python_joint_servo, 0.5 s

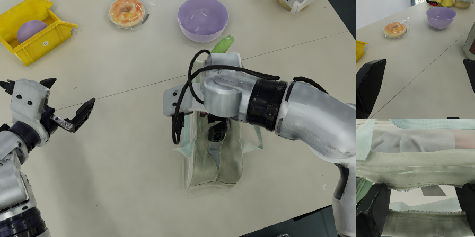R joints -122 -32 107 24 55 62 65, 326 -78 133, -1 -2 -100, 96 -29 -1, 65. L joints -56 41 2 26 -15 32 -58, 444 167 173, 68 -68 -28, -71 -70 -5, 82. Camera 99 62 695, 41 -12 -90, -29 -96 0
right.servo_j([-2.123, -0.560, 1.863, 0.424, 0.957, 1.077, 1.135])
right.gripper.move(0.065)
left.servo_j([-0.970, 0.710, 0.043, 0.458, -0.257, 0.566, -1.006])
left.gripper.move(0.082)

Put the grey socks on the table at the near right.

right.servo_j([-1.963, -0.536, 1.791, 0.409, 1.010, 1.088, 0.928])
right.gripper.move(0.066)
